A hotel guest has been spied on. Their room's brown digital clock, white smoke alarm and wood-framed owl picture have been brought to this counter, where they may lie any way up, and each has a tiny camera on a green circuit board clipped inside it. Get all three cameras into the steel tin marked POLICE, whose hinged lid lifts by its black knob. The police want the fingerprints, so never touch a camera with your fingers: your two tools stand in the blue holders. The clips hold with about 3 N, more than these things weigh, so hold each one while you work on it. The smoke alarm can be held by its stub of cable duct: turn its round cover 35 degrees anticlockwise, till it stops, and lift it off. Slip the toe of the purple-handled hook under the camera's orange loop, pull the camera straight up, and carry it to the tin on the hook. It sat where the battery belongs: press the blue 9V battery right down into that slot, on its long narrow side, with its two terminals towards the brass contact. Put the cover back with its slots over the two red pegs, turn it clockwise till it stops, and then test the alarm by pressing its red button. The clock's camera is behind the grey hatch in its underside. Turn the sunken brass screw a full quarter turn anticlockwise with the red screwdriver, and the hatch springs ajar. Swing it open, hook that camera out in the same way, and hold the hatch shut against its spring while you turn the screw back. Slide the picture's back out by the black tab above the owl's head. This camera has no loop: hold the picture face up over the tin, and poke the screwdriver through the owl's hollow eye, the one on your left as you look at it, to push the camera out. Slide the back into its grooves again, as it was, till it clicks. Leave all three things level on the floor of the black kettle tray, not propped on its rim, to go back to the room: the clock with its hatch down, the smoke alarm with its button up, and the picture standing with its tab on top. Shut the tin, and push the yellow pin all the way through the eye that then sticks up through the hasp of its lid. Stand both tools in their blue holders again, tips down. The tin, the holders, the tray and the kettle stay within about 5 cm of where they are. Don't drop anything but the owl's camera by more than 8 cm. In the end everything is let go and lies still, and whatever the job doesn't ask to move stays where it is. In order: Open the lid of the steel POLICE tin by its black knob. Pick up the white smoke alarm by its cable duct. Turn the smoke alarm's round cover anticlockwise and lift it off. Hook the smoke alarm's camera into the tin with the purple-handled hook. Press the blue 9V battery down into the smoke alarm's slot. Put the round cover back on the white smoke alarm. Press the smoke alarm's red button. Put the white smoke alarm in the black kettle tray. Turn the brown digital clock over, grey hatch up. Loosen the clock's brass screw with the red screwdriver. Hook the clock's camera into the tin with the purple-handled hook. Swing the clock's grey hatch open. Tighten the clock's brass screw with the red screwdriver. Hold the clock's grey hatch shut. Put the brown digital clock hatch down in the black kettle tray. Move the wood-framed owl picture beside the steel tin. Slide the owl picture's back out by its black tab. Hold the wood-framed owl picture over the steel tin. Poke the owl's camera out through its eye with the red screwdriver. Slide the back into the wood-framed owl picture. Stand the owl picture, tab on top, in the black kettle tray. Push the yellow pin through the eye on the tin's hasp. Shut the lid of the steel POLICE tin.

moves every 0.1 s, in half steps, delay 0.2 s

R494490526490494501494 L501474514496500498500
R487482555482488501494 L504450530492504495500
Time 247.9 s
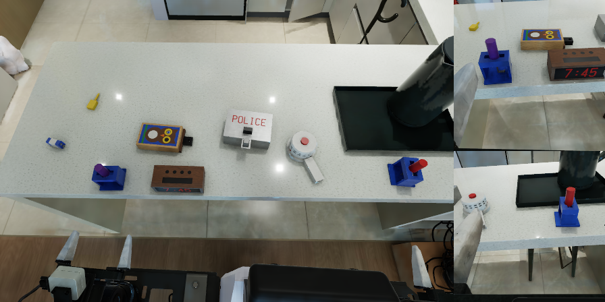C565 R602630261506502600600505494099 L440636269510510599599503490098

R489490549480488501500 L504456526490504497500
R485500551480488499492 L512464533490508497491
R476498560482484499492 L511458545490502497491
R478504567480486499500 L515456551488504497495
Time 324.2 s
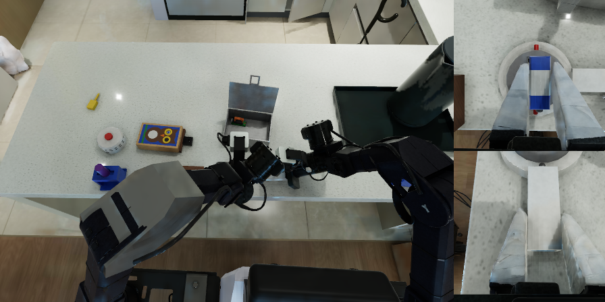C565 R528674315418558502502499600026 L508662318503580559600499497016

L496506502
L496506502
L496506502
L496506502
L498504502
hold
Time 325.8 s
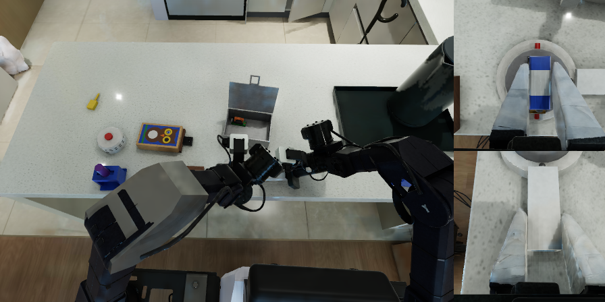C565 R528674315418558502502499600026 L508665318503581559600499497016

L500506498
L500506498
L500504498
L500504498
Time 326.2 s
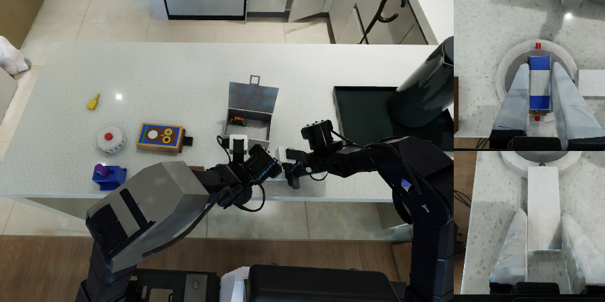C565 R528674315418558502502499600026 L508666318503581559600499497016

L500504498
L500504498
L500504498
L500504498
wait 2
L500510498
L500514500
L500516498
L500510500
L500514500
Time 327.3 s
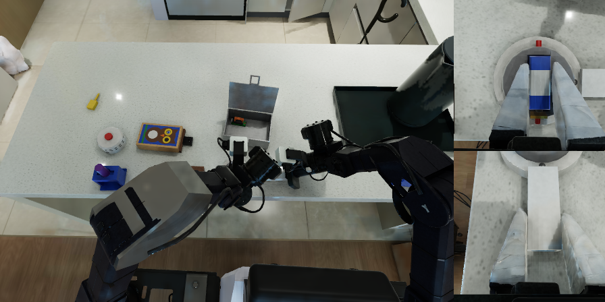C565 R528674315418558502502499600026 L508668318503581559600499497016

L498520498
L498520498
L498518496
R498500496 L498518496
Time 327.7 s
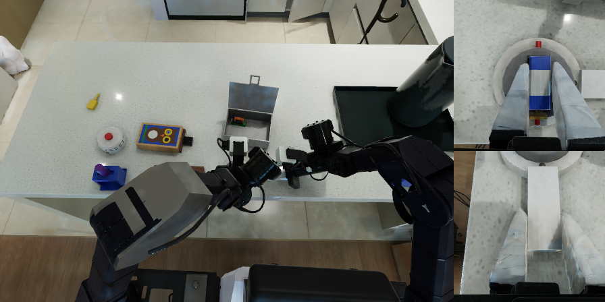C565 R528674316418558503503499600026 L508668319504580560600498497016

R498500496 L498518496
R498500496 L498518496
L498518496
L498518496
L498518496
L498518496
L498518496
L498518496
L498518496
L498518496
L500508496498500502490
L502500498500500500490
L502500500500500500519
L500500500500500500519
L500500500500500500515
L502492502
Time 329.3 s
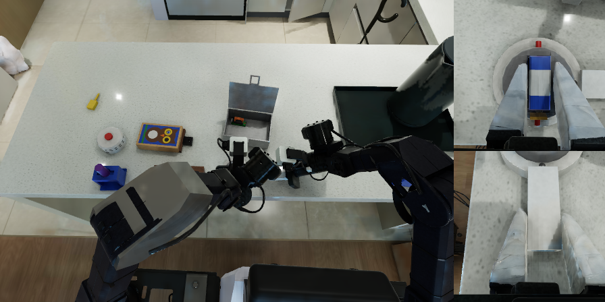C565 R528674316418558503503499600026 L508669319503580560600498497025

L502492502
L502492502
L500492502
L500476502
L500462502
L504460498500500498500
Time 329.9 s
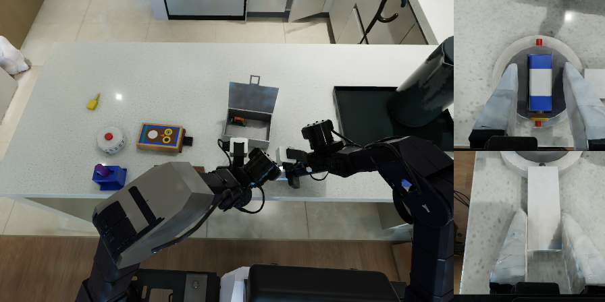C565 R528674316418558503503499600026 L508669318503580560600499496033

L503466492498500498500
L503480492498502498473
L506488496502502498473
L504492500502500498485
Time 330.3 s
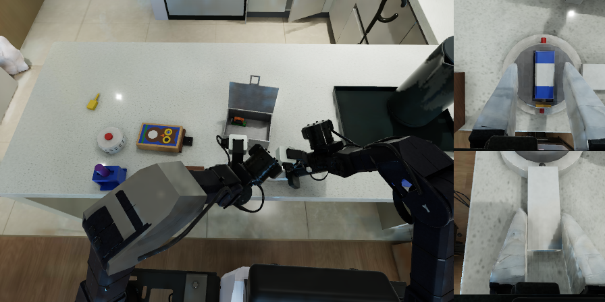C565 R528674316418558503503499600026 L507664317502582558600500497027

L504494500
L504494502
L504494502
L504496502
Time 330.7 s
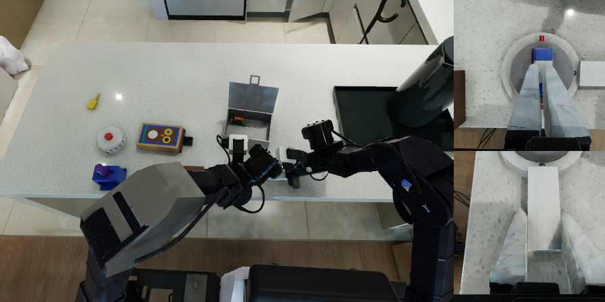C565 R528674316418558503503499600026 L507663317502582558600500496003

L502504502
L498512502
L498520500
L494524498
L496512498498500502521
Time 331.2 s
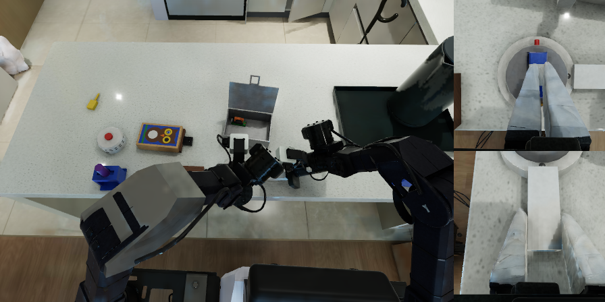C565 R528674316418558503503499600026 L508663317504581559600498496003

L498496498498500502521
L498474500500500502538
L500458502500500500528
L504468502502500498515
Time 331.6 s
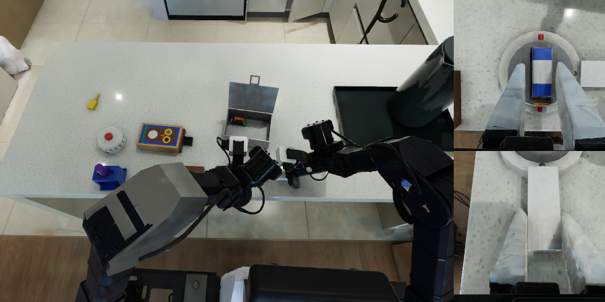C565 R528674316418558503503499600026 L507665317503581558600499496028

L502486502
hold
hold
hold
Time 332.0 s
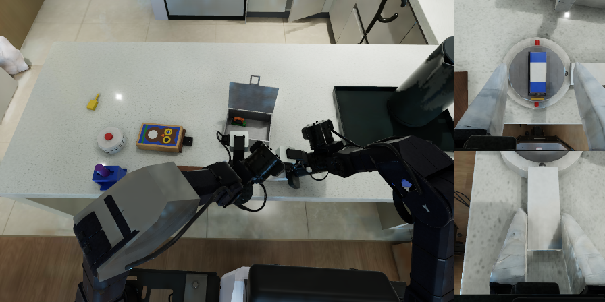C565 R528674316418558503503499600026 L508659317504581559600498496049

L470502508496508504506
L443498516492516504506
L435494520494508502500
L431490522494508502508
L429496520492516504508
L417494523492514504500
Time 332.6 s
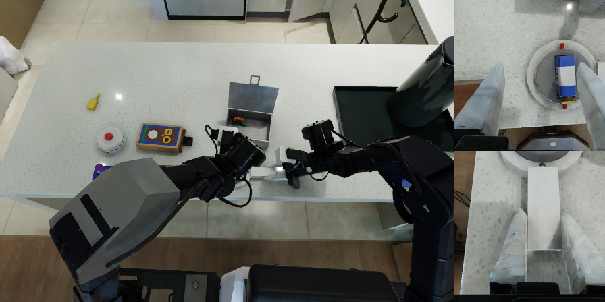C565 R528674316418558503503499600026 L499659319508584554599501483058

L417492523492514504508
L417494523492514504507
L417494523490514505500
L415496521490514507508
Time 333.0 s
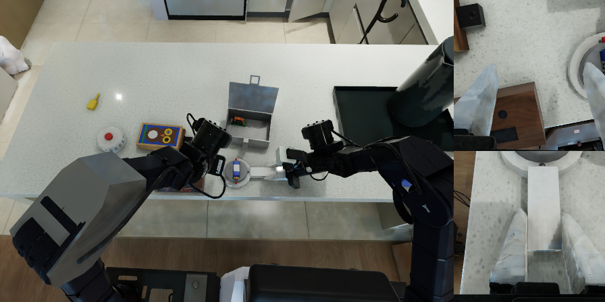C565 R528674316418558503503499600026 L487658323512587548596504471067

L415494523492514504508
L417492523492512504500
L417490525492512504507
L419490525492514504507
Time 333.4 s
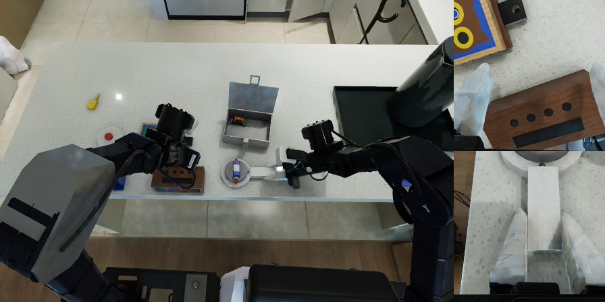C565 R528674316418558503503499600026 L472658326514591540590505457076

L417492525492514504500
L417498523490514505508
L417498523490514505508
L417498523490514505500
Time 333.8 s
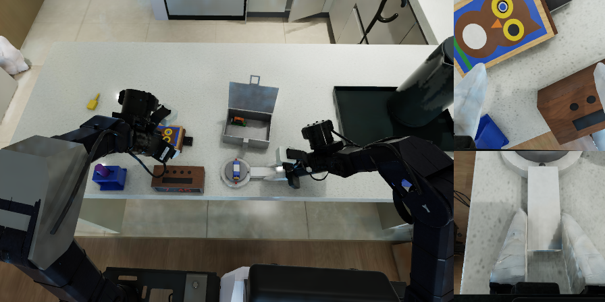C565 R528674316418558503503499600026 L456656330516593532582506443086

L417500523490514505509
L419502523490514505508
L419504523490514505500
L419510523490514505500
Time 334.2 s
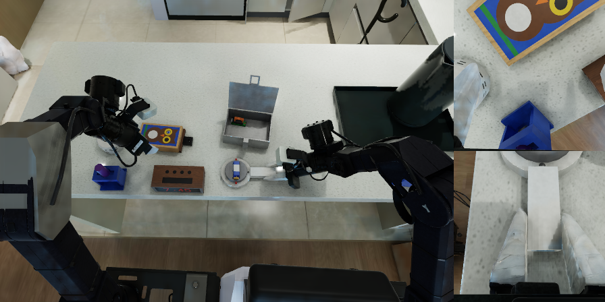C565 R528674316418558503503499600026 L441655334516596523573505431097

L419518523490514505500
L427522521492512504500
L451516513494506502500
L461514510494506500500
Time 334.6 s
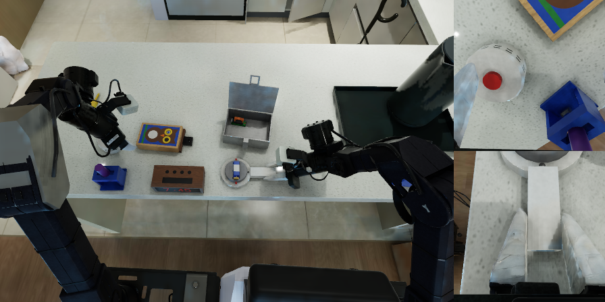C565 R528674316418558503503499600026 L427658338514598516563503423097

L463514510496508502500
L461516510496504502500
L468516506496504500500
L474512506496504500500
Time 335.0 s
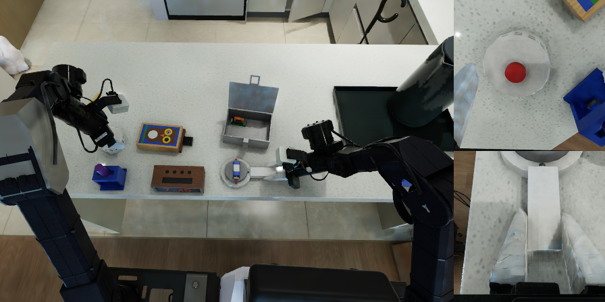C565 R528674316418558503503499600026 L421660339514598512559501419097

L476510503
L478508503498502502500
L480508503
L480508503498502500500
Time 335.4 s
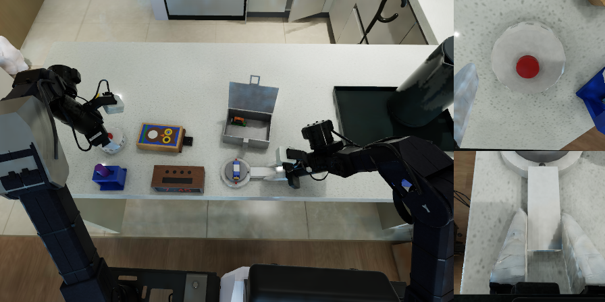C565 R528674316418558503503499600026 L418661340514598510556500417097

L480508501498502500500
L484506501
L492504500
L494502500
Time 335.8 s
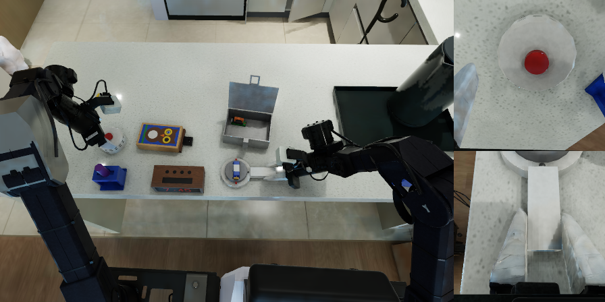C565 R528674316418558503503499600026 L415662341514599509555500416097

L496502498
L496502498
L496502498
L496502498
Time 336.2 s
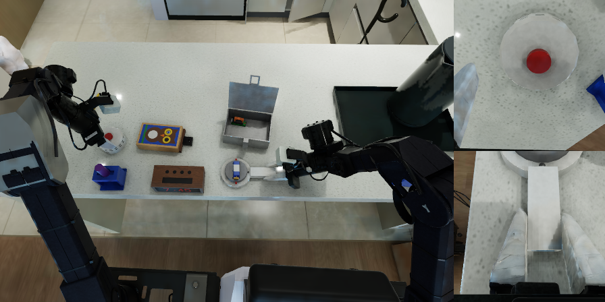C565 R528674316418558503503499600026 L415662341514599509555500416097

L496502498
hold
hold
hold
hold
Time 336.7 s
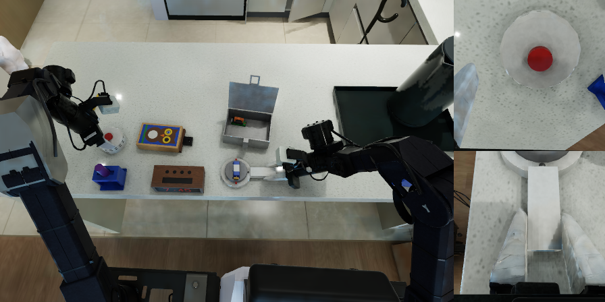C565 R528674316418558503503499600026 L414663341514599509555500417097

L504516502498502500500
L506530502
L508528502
L508526500
L508520503
L508522502
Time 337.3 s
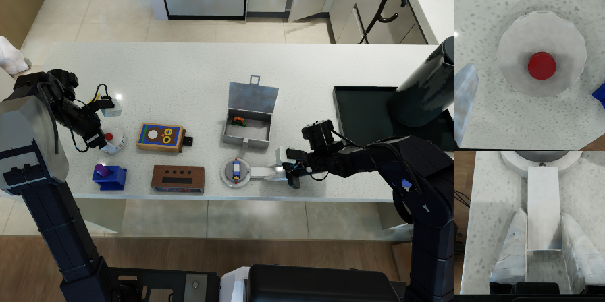C565 R528674316418558503503499600026 L414667341514599509555500416097

L506516500
L506514500
L508514502
L508516502
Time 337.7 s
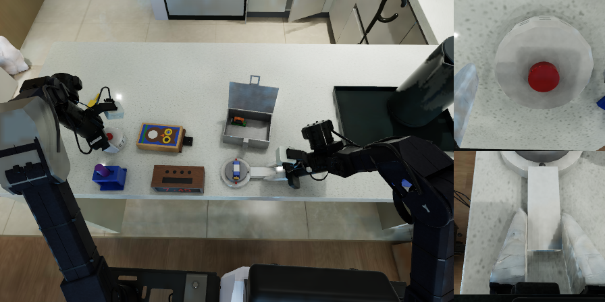C565 R528674316418558503503499600026 L415670342514599509555499416097

L508518502
L506512500
L506506500498502500460
L506502500500502500460
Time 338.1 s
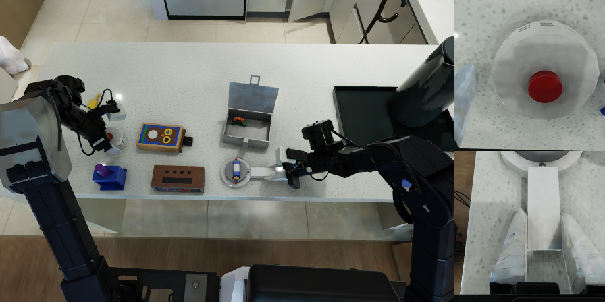C565 R528674316418558503503499600026 L415673342514599509555499416097

L506502502500502502460
L506498504500500502460
L506498502500500500460
L504500502500502500460
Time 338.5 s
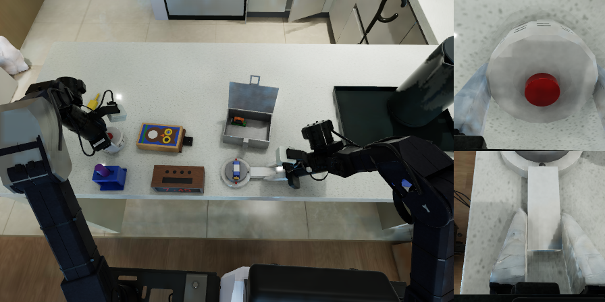C565 R528674316418558503503499600026 L415673342514599508555499416074

hold
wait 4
L502472498
L504444498
L527426486502492500490
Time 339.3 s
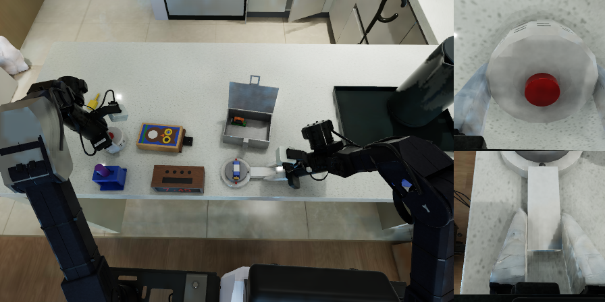C565 R528674316418558503503499600026 L416672341514599506554497416074

L551420475506486502490
L566434462504488502490
L564448462504490502490
L556462466502490500490
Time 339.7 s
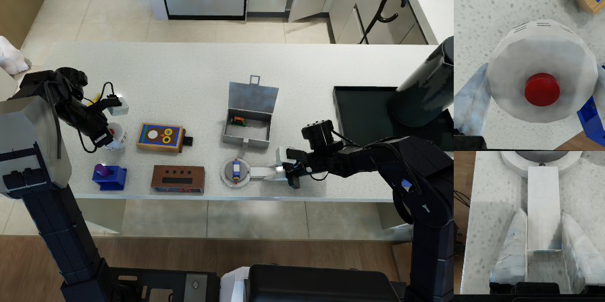C565 R528674316418558503503499600026 L422661338514599508560498420074

L560468468502488500490
L564470472502486502490
L564472472502488500490
L567478476502486500490
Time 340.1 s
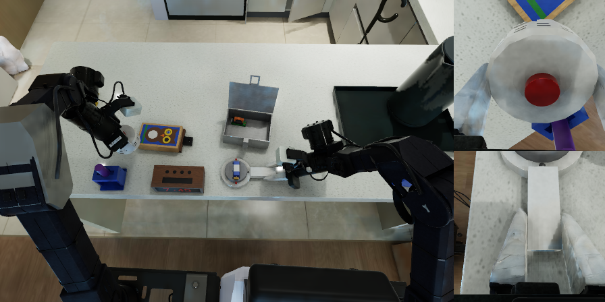C565 R528674316418558503503499600026 L436655331512599509569498428074

L569484476502484500490
L569488478502488500490
L569488478502486500490
L571490480502484500490
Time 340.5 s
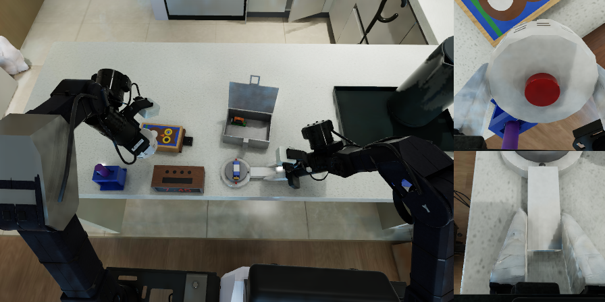C565 R528674316418558503503499600026 L447652328512599511576498435074

L571490480502486500490
L571490480502486500490
L573490479504484500490
L571490480504486500490
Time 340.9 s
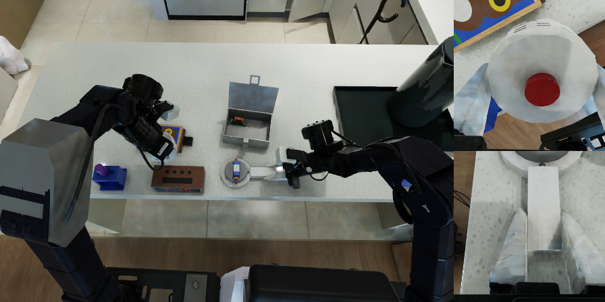C565 R528674316418558503503499600026 L462651323510599512585498448074

L571494480502488500490
L571496482502486500490
L571498484502488500490
L571506486500488500490
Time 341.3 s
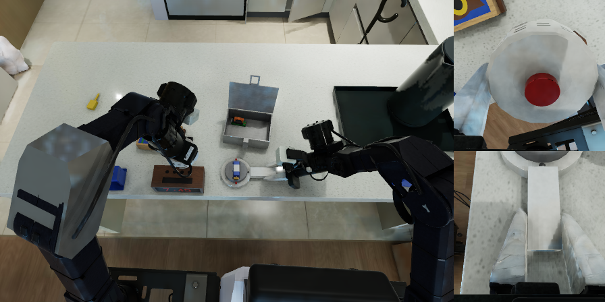C565 R528674316418558503503499600026 L474651320508599514591499458074

L573510489500488500490
L570514492500490500490
L570518492500490500490
L566520494502490500490
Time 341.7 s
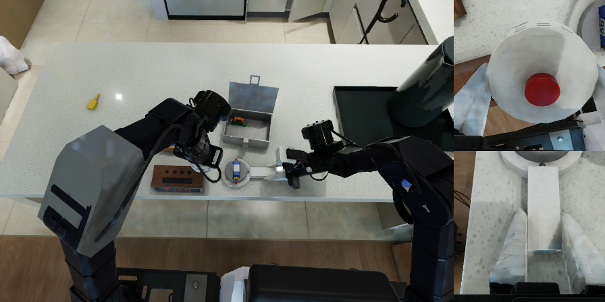C565 R528674316418558503503499600026 L490653317507599515595498468074

L560520496502492500490
L536512498
L528508500500496500490
L526506502502494500490
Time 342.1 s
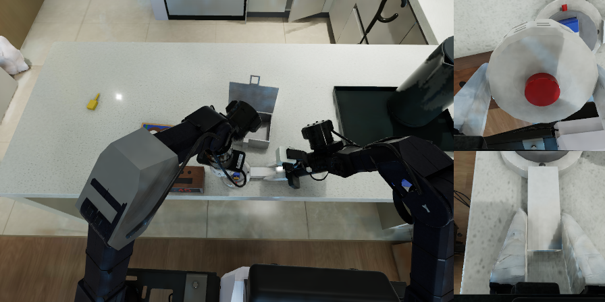C565 R528674316418558503503499600026 L501657316505599515596499474074

L530508500502496498490
L526508498500496498490
L516504501
L508504502
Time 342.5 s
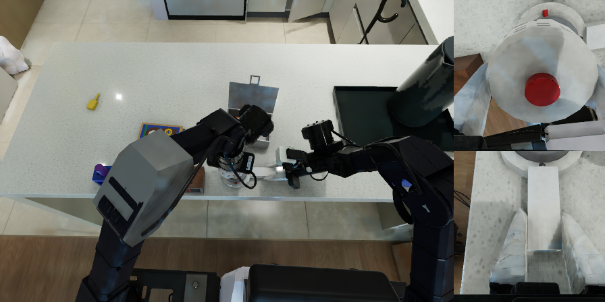C565 R528674316418558503503499600026 L505659316505599515597499477074

L504508502
L504512502
L504514500
L504514498500498502490
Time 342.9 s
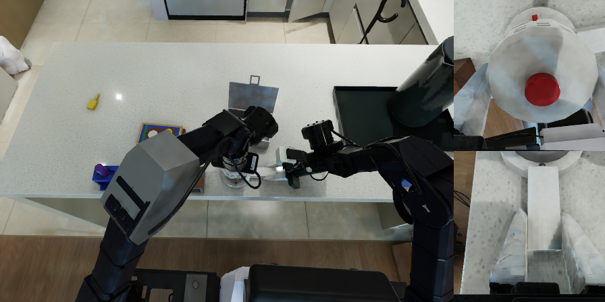C565 R528674316418558503503499600026 L507660316506599516597498478074

L502508498
hold
hold
L498496502
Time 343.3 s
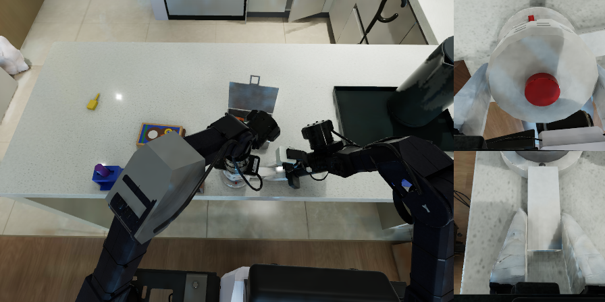C565 R528674316418558503503499600026 L508663316505599515598499478074

L498496502
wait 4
L498504502500498498490
L496510502
L496510500
L496512500
L498514500500500498490
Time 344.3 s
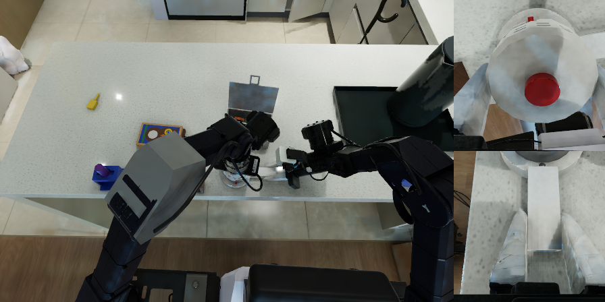C565 R528674316418558503503499600026 L508664316505599516598498479074

L496512500
L496506500
hold
hold
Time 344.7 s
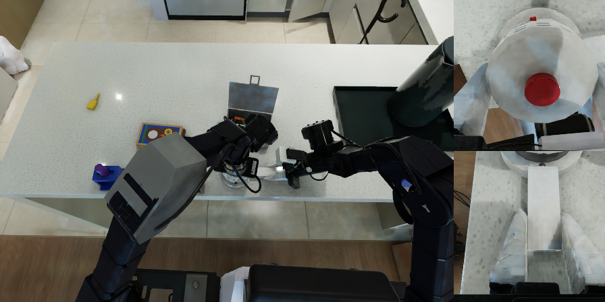C565 R528674316418558503503499600026 L508666316505599516598498479074

hold
L500504500
L504510498
L502510496
L502512496
L502516496
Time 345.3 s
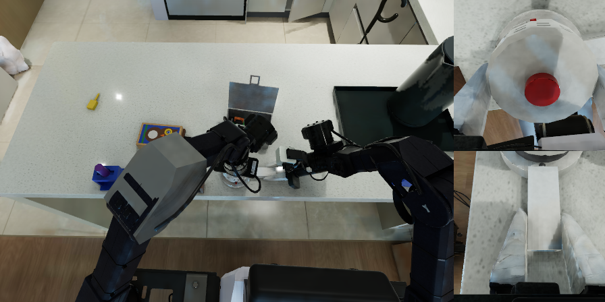C565 R528674316418558503503499600026 L508666316506598517598498479074

L502514498
L500516498
L500518500
L500516498
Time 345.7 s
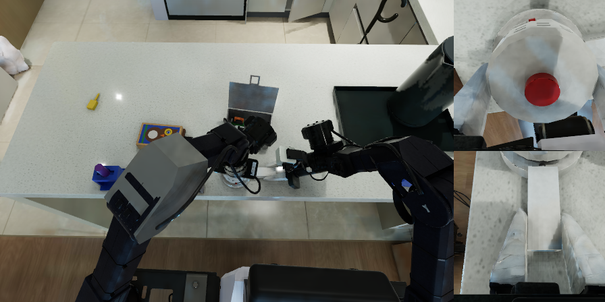C565 R528674316418558503503499600026 L508668316506598516598497479074

L500510498
L500506500
L500504500
L500504500
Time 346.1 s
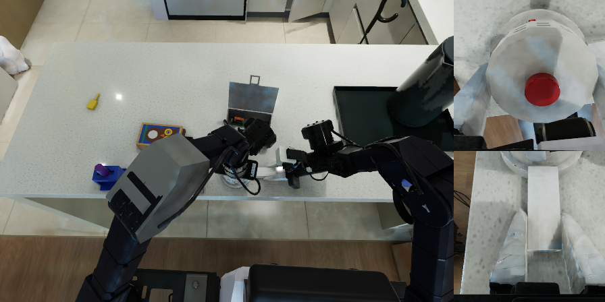C565 R528674316418558503503499600026 L508670316506598516598498479074

L500504500
L500506498
L500506498
L500504500
L500504500
L500504500
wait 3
L500502500500516498490
L500502500500530498490
L498500500500534498490
L498500500500536500490
L498500500500536498490
L498500500500534498490
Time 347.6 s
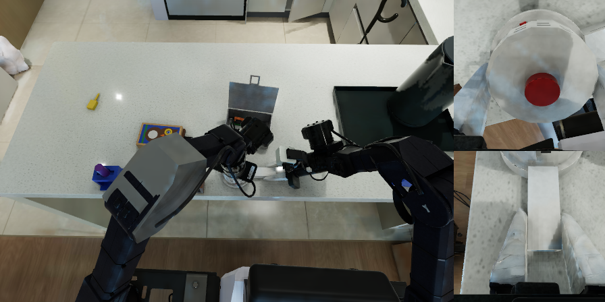C565 R528674316418558503503499600026 L508670316509598515589498455074

L496500500500534498490
L496500500500536500490
L496500500500536500490
L496500500500534500490
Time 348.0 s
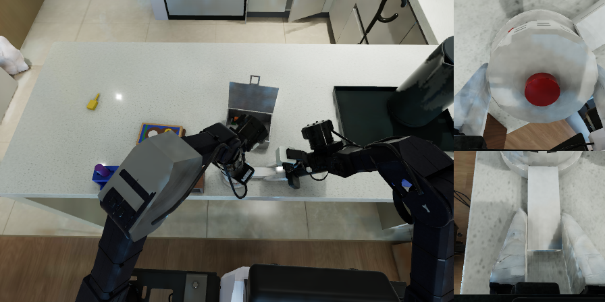C565 R528674316418558503503499600026 L508670316513598512574498433074

L496500500500518500490
L498500500500510500490
L498500498500508500490
L498500498500506500490
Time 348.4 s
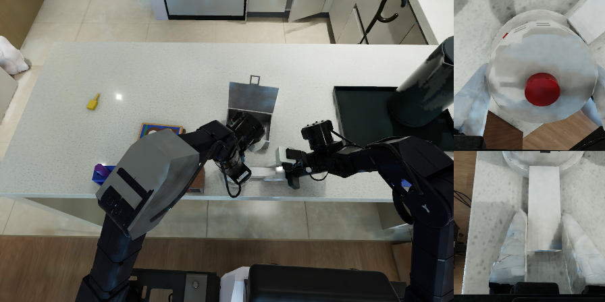C565 R528674315418558502503500600026 L508670316515598511566498425074

L498500498500506500519
L498500498500506502519
L498500498500500502516
R502500504 L500492500
